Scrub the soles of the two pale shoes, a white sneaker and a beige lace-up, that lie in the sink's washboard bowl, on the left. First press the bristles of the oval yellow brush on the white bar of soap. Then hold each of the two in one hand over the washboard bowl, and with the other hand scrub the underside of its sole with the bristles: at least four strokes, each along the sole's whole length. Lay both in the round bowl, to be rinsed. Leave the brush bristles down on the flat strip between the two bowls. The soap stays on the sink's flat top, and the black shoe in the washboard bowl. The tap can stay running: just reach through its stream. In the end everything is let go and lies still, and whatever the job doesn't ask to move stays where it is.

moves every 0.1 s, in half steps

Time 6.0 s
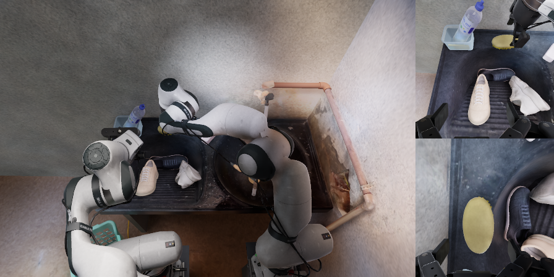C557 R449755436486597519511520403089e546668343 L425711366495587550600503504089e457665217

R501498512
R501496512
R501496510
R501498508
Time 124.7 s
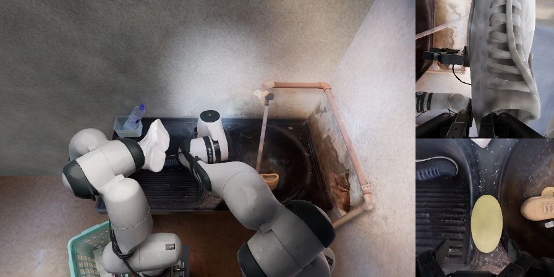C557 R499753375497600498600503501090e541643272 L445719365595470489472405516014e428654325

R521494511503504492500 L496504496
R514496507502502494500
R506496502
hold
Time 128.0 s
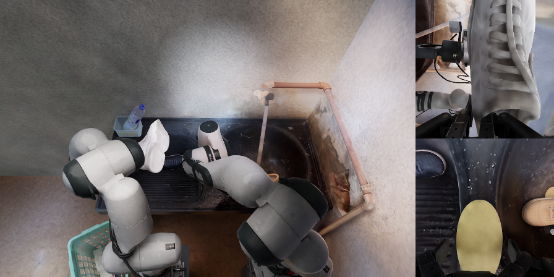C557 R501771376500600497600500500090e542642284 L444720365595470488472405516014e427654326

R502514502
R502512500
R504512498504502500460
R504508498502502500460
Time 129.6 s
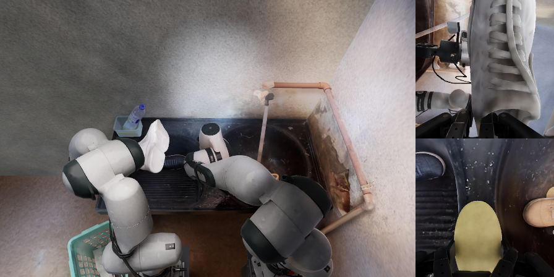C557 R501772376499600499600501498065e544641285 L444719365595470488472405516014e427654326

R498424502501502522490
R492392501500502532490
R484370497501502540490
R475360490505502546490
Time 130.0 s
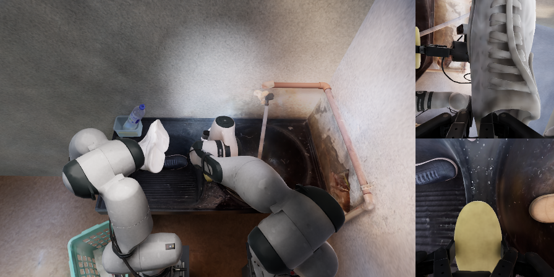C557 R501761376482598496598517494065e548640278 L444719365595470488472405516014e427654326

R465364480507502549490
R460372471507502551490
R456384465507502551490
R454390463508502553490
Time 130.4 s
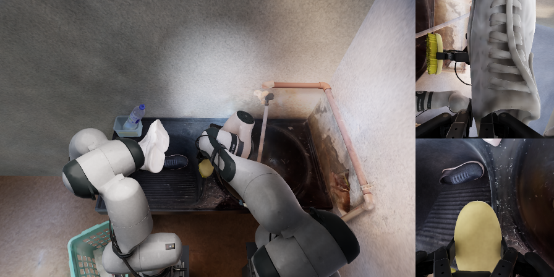C557 R496745373459591497591541491065e551641266 L444719365595470488472405516014e427654326

R451394461508502555490
R451396461508502555490e526522416
R449398458508502555490e529522420
R447398458508502557490
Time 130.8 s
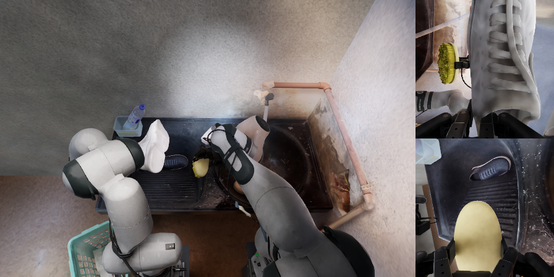C557 R490735368439579499579560488065e554642258 L444719365595470488472405516014e427654326

R447396458508502557490
R447396458508502557490
R449394458508504559490
R449392458510504559490
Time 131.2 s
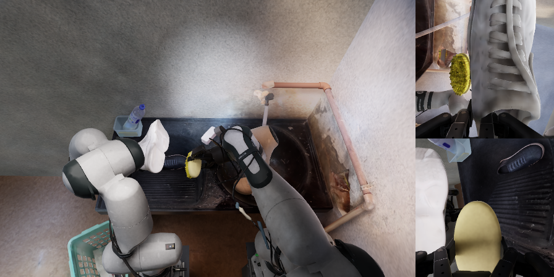C557 R482724362419558501557580485065e560644251 L444719365595470488472405516014e427654326

R451392459510504559490
R453392461510506557490
R460400465511504551490
R466408470511504543490
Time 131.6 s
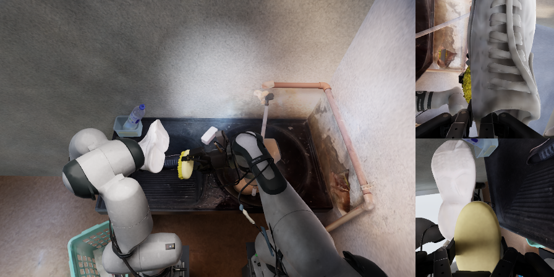C557 R475714357407537504536592483065e564646246 L444719365595470488472405516014e427654326

R479426481512502531490
R487440489513502521490
R492450495511500515490
R494452498511500513490
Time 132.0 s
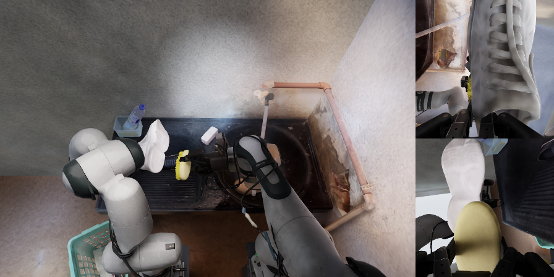C557 R474712355405532505530594483065e565648243 L444719365595470488472405516014e427654326

R494454500511500513490
R494454500511500513490
R496462500509500511490
R500476500506500506490
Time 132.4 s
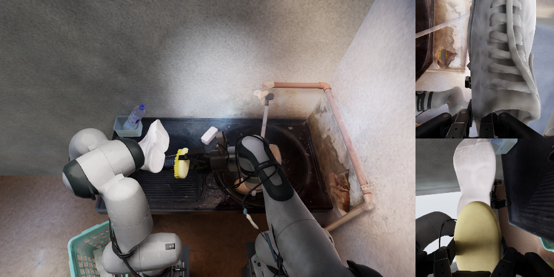C557 R473707355404527506526596486065e566648242 L444719365595470488472405516014e427654326

R502488500
R504498502
R502502504
R502504504
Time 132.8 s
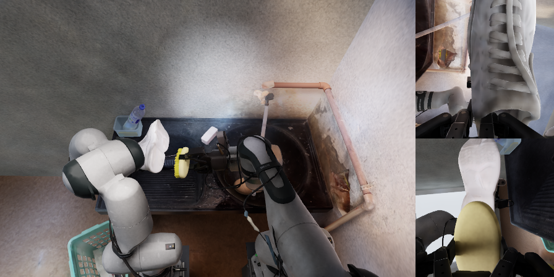C557 R473705355404526506525596488065e565649240 L444719365595470488472405516014e427654326

R500504502
R498504502
R496502502
R496502502
R496502502
R496502502
R496502502
R470506506500508494490 L500504500506502506490
R443510510503518488490 L498510498509504513490
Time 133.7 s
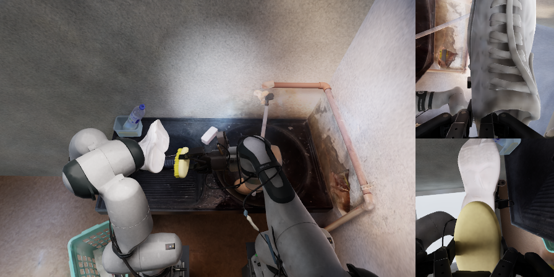C557 R472706355404526508524596487065e565649240 L444720365595471488473405516014e428654325

R435514520505528482490 L498508498509504513490
R434510524503532478490 L496504496507506509490
R440506530503534478490 L496502496506504504490
R443500538503536480490 L496504498504504502490
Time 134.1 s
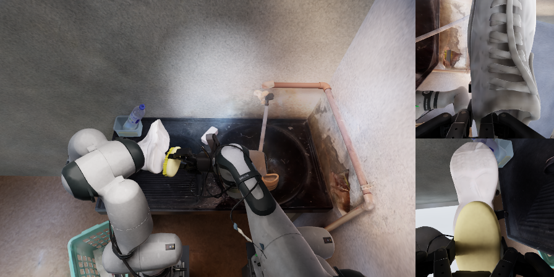C557 R464709358408533520531594486065e562651238 L445720365596475487477404514014e428653324

R449498537505540480490 L494506498
R455498537505542480490 L494506498
R474500558503528486490e464488528 L494504498
R491498580500512494490 L496504500
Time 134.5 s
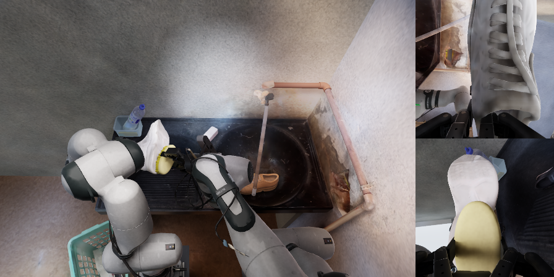C557 R457711362416542536538591483065e557652238 L444720365596476486478403514014e428653324

R501500602498500502490 L498504500
R505502599 L500504498
R503506602 L500504500
R501504600 L500504502
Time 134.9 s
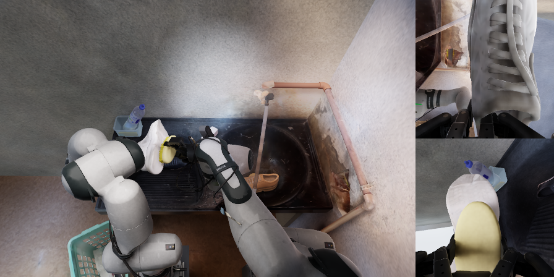C557 R458712375416541536536591481065e552647249 L444720365596476485478403513014e428653324

R497504600
R493506602500492498490
R487510603498488498490
R483514603498486498490
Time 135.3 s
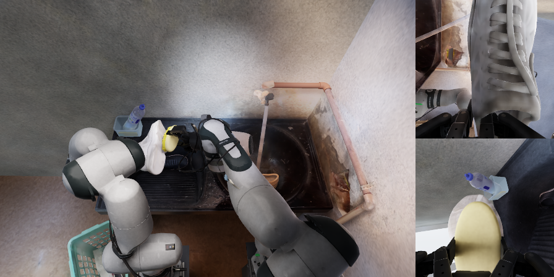C557 R459713388415540535536591481065e550642263 L444721365596476485478403513014e428653325

R477516605496482500490 L498496500
R471518604496478502490 L498494500
R467518600494474502490 L498494500
R459518599492468505490 L498494500
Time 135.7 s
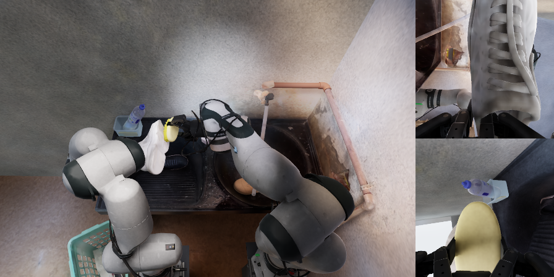C557 R458717403413542525538591482065e555639289 L444721365596476485478403513014e428653325

R451520599491462507490 L498496500
R452516589489464509490
R442520588489468509490
R436524588489472509490
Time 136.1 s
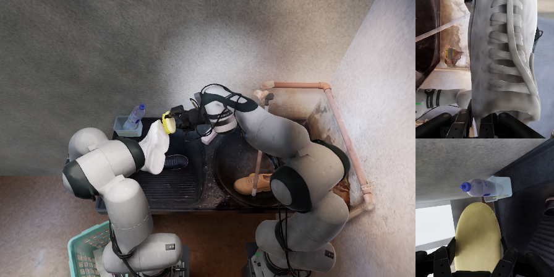C557 R454720413409541509539591485065e564642313 L444721365596476485478403513014e428654325

R428526585489474507490
R438522564492482503490
R476504526490478503490
R515484491488470503490
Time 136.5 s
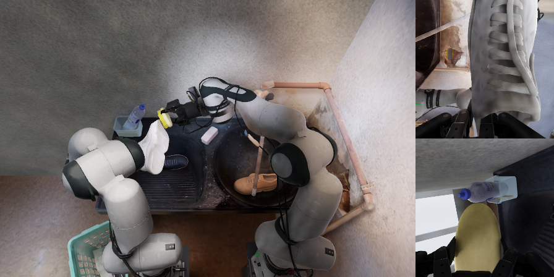C557 R448723422407536497536592485065e568652332 L444721365596476485477403513014e428654325

R535470460488464501490
R544466443488462499490
R537470424488464499490
R528478410488466497490
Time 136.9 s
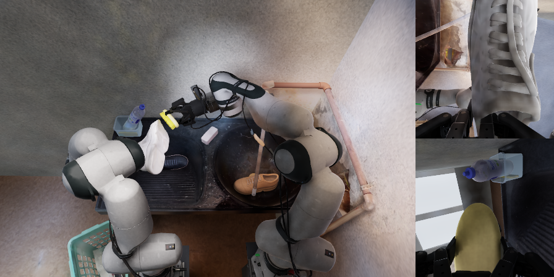C557 R454718414408529476533593486065e572654334 L444721365596476485477403513014e428654325

R520486415490472493490
R518488409490470493490
R521488399491466491490
R523488399491466491490
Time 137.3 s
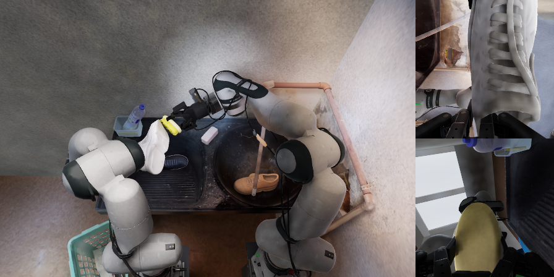C557 R457714403411524460532594486065e573653333 L444721365596475485477403513014e428654325

R523488395497484488490
R520488389501502486490
R520490383505516482490
R513496375509520481490
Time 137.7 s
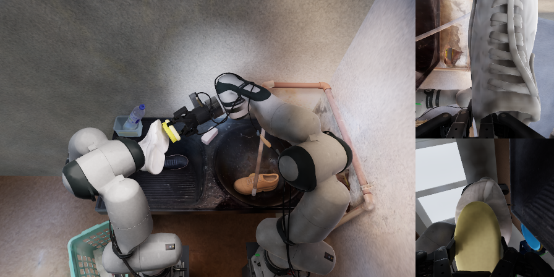C557 R459709391412521458530594484065e572647323 L444721365596475485477403513014e428654325

R509506370511520479490
R507512372514520477490
R509518402511516479490
R510518406511514481490
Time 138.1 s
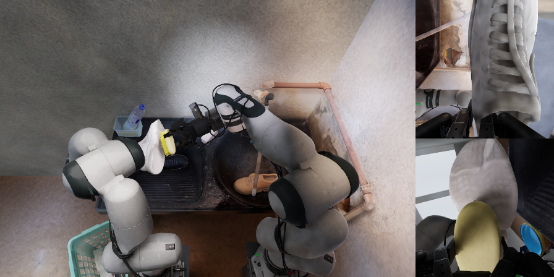C557 R457707378410525464532593484065e562639303 L444721365596475485477403513014e428654325

R510512406509514485490
R509506400509516487490
R511506423509512489490
R510504416507506488490e463514365
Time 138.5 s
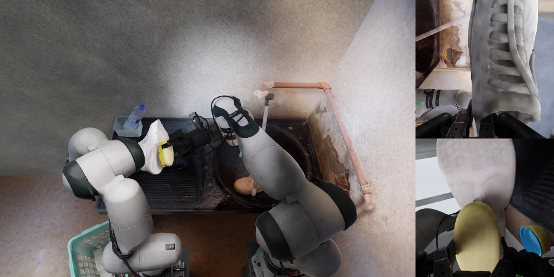C557 R457708366409528469534592483065e553638284 L444721365596475485477403513014e428654325

R506498410505500490490e478518380
R503492400500498494490
R503492424
R499492422500508494490
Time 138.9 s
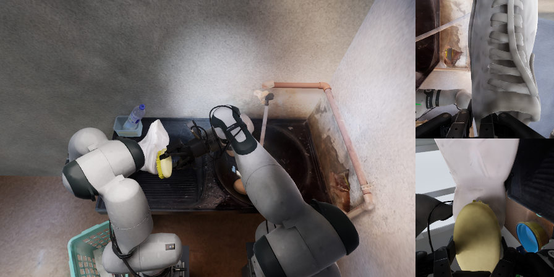C557 R456707353410530467536592486065e550641269 L444721365596475485477403513014e428654325

R496492416503514492490
R494492407503518492490
R485496399505520490490
R477500400507522488490
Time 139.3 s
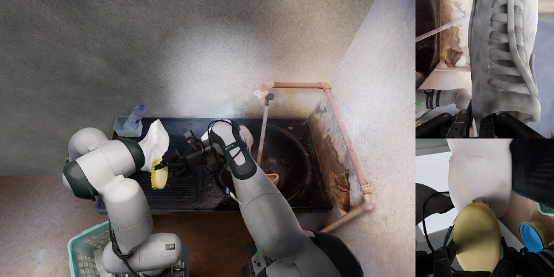C557 R453706343409529470535592484065e550644256 L444721365596476485477403513014e428654325

R474504412507522488490
R507500462511532487490e532582356
R537498511515542485490e529586370
R550500558517548487490
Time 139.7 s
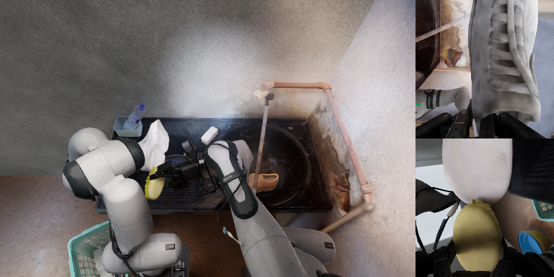C557 R451706335408535484538591484065e552654237 L444721365596476485477403513014e428654325

R549498579517550491490
R534502591515546493490
R524508596513542493490
R514512585511534491490
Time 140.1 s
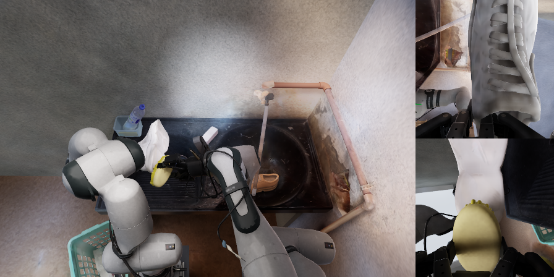C557 R456707347408538505536592483065e551659231 L444721365596476485478403513014e428654325

R506516591509534491490
R500512596511536491490e461504511
R493512602513538491490e459502517
R493508604508524495490
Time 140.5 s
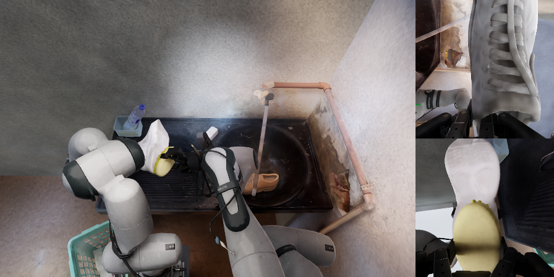C557 R456710359411540521537591482065e545660233 L444721365596476486478403513014e428654325

R499506608504510496490
R506504617502502498490 L500498494
R508504625 L500498494
R504508619500500500490 L500498494
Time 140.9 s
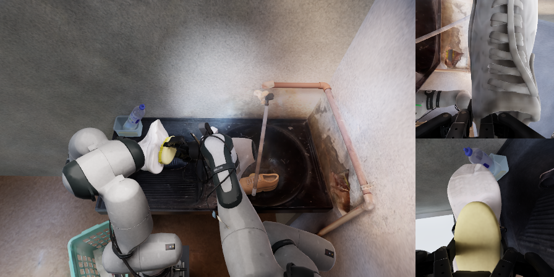C557 R458712374412540525537591482065e538655244 L444721365596476486478403513014e428654325

R498510612500502498490 L500496494
R493506576 L498496496
R489508573502498496490 L498496496
R489510579502496494490 L498496496
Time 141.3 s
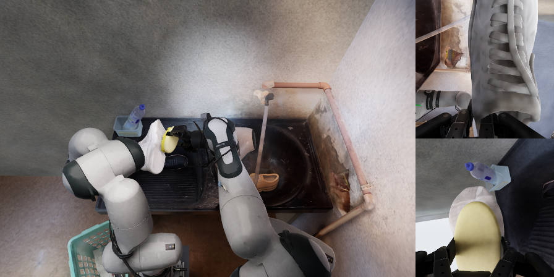C557 R459713386411539525535592481065e537648259 L444721365596476486477404513014e428654325

R488516593503496492490 L498496496
R487516605500492494490e545450657 L498496496
R483516609498490498490e574448683 L498498496
R479510609498486500490 L498498496
